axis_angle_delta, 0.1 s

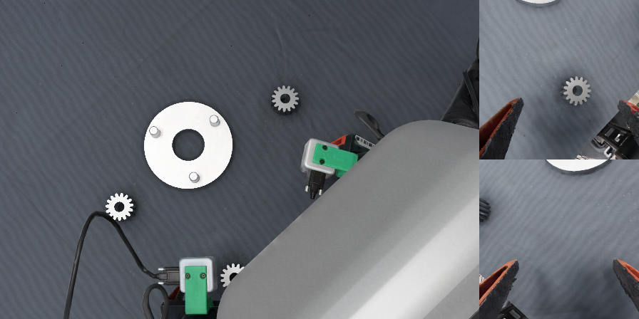R 182 -114 60, 37 39 -84, 52 -84 -16, 90. L 181 103 79, 21 -43 -88, -67 -72 19, 90. Camera 198 42 921, 11 -11 -99, -70 -71 0

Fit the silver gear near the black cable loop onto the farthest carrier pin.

left position: 4.2 0.6 0.5; rotation: 0.61 -0.53 -0.59 4.2
